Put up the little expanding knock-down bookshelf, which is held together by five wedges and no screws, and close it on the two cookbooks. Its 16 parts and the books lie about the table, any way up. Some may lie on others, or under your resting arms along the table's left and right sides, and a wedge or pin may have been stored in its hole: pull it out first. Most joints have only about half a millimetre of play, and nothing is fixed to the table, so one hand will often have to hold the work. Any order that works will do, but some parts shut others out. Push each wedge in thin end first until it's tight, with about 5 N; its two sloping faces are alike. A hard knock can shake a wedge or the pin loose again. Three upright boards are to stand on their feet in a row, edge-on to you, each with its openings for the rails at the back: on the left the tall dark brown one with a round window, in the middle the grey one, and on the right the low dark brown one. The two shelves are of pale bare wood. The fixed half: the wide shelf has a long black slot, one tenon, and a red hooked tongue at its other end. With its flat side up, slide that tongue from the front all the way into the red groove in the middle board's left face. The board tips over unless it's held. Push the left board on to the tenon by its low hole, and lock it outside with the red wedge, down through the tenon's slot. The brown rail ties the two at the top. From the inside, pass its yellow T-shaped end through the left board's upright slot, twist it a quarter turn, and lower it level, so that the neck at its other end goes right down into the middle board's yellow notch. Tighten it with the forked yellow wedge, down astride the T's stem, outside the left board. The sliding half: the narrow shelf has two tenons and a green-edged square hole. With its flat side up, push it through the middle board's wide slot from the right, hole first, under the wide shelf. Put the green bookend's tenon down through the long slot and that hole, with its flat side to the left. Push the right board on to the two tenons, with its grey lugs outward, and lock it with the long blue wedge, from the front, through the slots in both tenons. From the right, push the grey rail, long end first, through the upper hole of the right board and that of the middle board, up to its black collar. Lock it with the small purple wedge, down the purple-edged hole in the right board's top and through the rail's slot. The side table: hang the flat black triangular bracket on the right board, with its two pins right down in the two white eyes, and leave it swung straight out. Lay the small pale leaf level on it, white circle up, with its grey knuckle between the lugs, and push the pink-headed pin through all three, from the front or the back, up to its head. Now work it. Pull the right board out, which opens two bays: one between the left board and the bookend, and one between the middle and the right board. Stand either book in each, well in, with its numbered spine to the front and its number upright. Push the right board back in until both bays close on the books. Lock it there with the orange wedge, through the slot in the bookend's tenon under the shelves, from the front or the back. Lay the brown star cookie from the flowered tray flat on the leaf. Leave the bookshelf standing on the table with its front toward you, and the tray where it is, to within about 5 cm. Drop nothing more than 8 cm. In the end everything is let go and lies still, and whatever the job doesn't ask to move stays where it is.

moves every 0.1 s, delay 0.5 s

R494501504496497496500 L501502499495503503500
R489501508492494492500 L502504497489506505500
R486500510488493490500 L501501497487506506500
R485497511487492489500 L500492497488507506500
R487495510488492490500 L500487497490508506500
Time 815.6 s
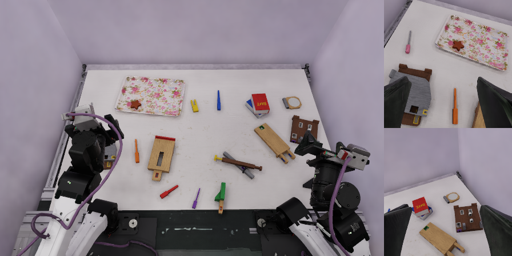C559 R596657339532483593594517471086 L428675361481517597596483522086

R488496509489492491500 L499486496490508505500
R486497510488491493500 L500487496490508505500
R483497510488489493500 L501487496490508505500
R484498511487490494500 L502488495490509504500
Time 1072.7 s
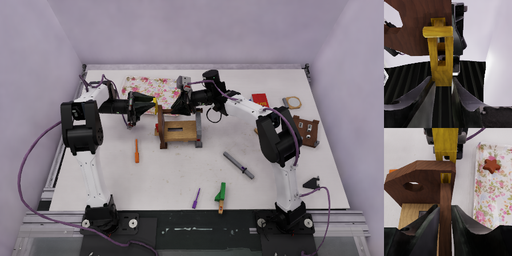C559 R480702393403525496496499600013 L467690393599512506494497600023

hold
hold
R502508499498501498490 L500503500
R504516498495501496490 L501508500
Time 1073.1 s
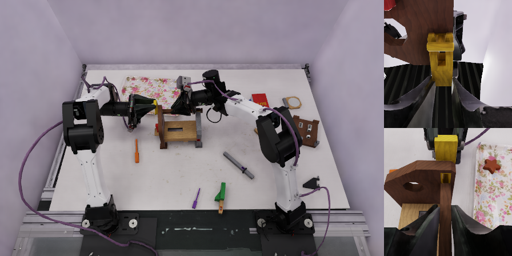C559 R480702393403525496496499600013 L467694393599512506494500600023

R504516498495501496490 L501510500
R503516498495501496490 L501510500
R503515498495501496490 L501515499499501503490
R503515498495501496490 L502521498498502506490
R503515498495501496490 L502525496497503508490
R503515498495501496490 L502530495496503510490
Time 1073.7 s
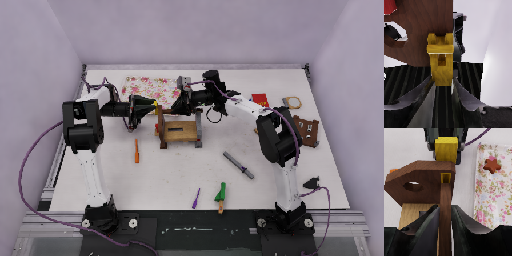C559 R480702393403525496496500600013 L467695393599512506494500600023

R503515498495501496490 L501528495496503510490
R503515498495501496490 L501528495496503510490
R502514498496501496490 L501521497497503509490
R502513498496501497490 L501516498497502507490
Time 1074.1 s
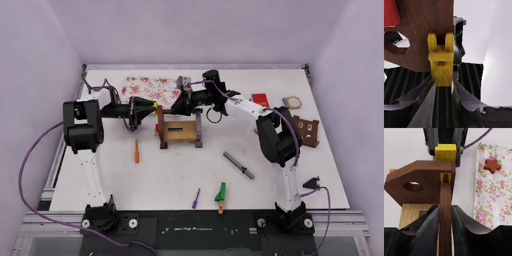C559 R480702393403525496496500600013 L467697393599512506494499600023

R502513498496501497490 L501513498498502506490
R501505500499500498490 L501507499499501504490
R500498500501499500490 L501500501499501501490
R500497501
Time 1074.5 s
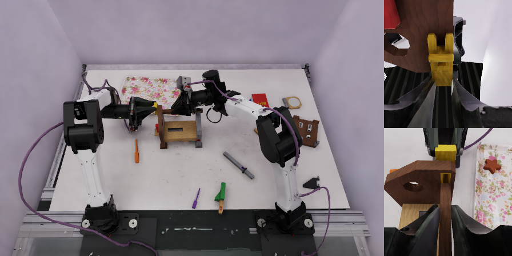C559 R480702393403525496496499600014 L467697393599511506494499600023

R500498501
R499498500
R499498500
R499498500
R500498500
R500498500
R499498500
R499498501
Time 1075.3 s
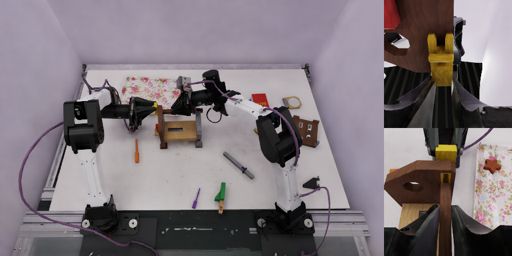C559 R480702393403525496496499600014 L467697393599511506494500600023

R499498501
R500498501
R499498501
R499498501
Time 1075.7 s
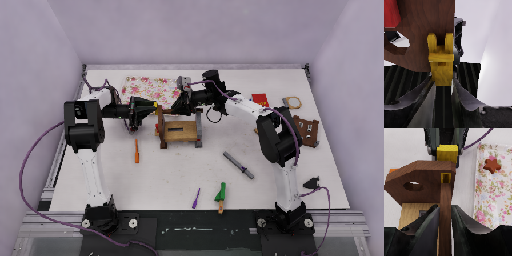C559 R480702393403526496495499600014 L467697393599511506494502600023

R499498500
R499498500 L499500500500500500490
hold
hold
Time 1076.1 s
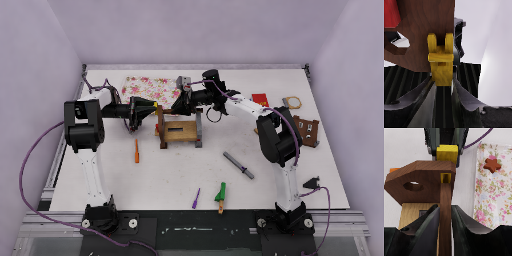C559 R480702393404526496495499600014 L467697393599512505494502600023

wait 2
R500500500500500501525 L499500500498499499525
R500500499500500500525 L499500500498499499525
R504498499500500500523 L499495500497499499523
R507488499 L500490499496500499500
R512480500504499503500 L500484499496500499500
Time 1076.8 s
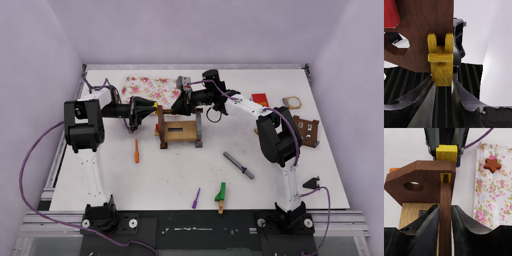C559 R480702393404526496495499600014 L467697393599512505495500600023

R516476500503499503500 L500478500497500499500
R526470501504500503500 L500471500
R533463502504500504500 L500464500500499499500
R527463501506499504500 L500469499
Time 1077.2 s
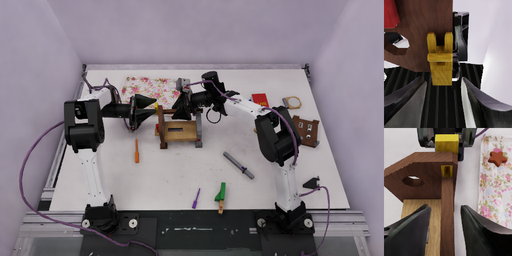C559 R481705393404529495496503600037 L467697393599512505495500600047

R516462499508498506500 L500474497
R505464496509496506500 L500478496
R500466494509495507500 L500481497
R500466495509495507500 L500482497
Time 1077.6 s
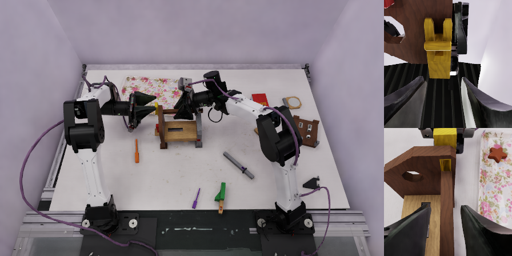C559 R484706393405530496497506600037 L467693394599512505495503600047

R500465496510496507500 L500482497
R500467497509496506500 L500483497
R500473499508498505500 L500487498
R500484501505499504500 L500494500
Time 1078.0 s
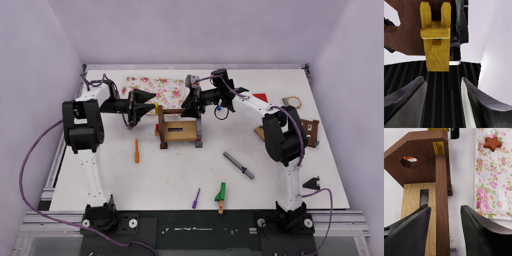C559 R490705395405531497500508600037 L467690394599512505495503600047

R500496504
R501504504 L500502502
R501507503 L499502502
R501508502498501498500 L500502502
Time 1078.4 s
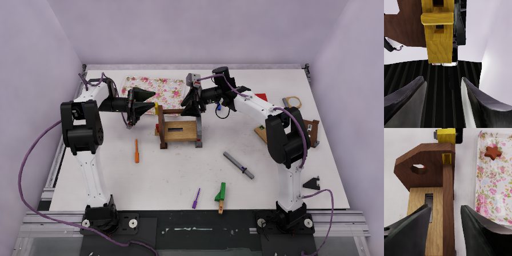C559 R490699393404528496496503600037 L467687393599512505495502600047

R501509501498501498500 L500502502
R500508501498501498500 L500502501
R501508501497501498500 L500503501
R501508501497501498500 L500503501
